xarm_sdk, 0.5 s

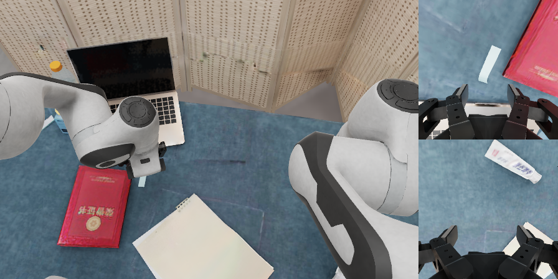R 367 -266 236, 0 -1 -100, -100 2 0, 85. L 457 202 64, 13 19 -97, -44 89 11, 55. Camera 70 -45 903, 50 7 -87, 13 -99 0
right.set_servo_cartesian([367.0, -266.4, 236.2, -179.9, -0.6, -91.4])
right.set_gripper_position(848)
left.set_servo_cartesian([456.7, 202.4, 63.7, 173.3, 11.6, -155.3])
left.set_gripper_position(552)

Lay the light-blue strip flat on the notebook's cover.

right.set_servo_cartesian([366.9, -266.3, 236.1, -179.9, -0.6, -91.4])
right.set_gripper_position(849)
left.set_servo_cartesian([459.0, 205.6, 57.6, 179.5, 0.4, -176.3])
left.set_gripper_position(458)
